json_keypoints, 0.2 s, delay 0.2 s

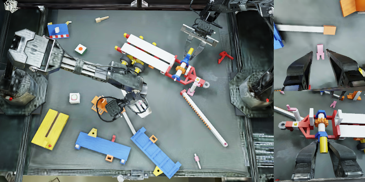R 131 -196 82, -72 42 -55, 46 88 7, 17. L -61 6 32, -1 5 -100, 83 55 2, 31. Camera -362 5 993, 35 0 -93, 1 -100 0
{"right": {"points": [217.5, -246.8, 148.0, 122.1, -212.7, 81.1, 139.2, -180.0, 83.6]}, "left": {"points": [-59.6, 0.1, 151.5, -39.5, 19.9, 32.1, -82.0, -8.5, 31.2]}}

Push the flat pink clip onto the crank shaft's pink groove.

{"right": {"points": [217.4, -246.8, 148.0, 126.0, -205.2, 81.6, 135.2, -187.5, 83.0]}, "left": {"points": [-55.3, -2.3, 143.7, -35.7, 17.2, 24.1, -78.6, -12.1, 23.6]}}
